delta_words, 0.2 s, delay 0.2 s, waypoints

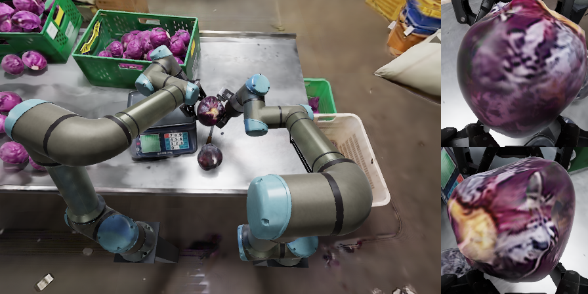R 4 850 612, -39 90 21, 48 0 88, 74. L -87 858 651, 46 85 -25, -48 0 -88, 74. Camera 1032, 0 87 48, 100 0 0

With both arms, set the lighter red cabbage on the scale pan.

R left 12 up 8 away 9 ccw 2 close 1 L left 11 up 8 away 7 ccw 2 close 1
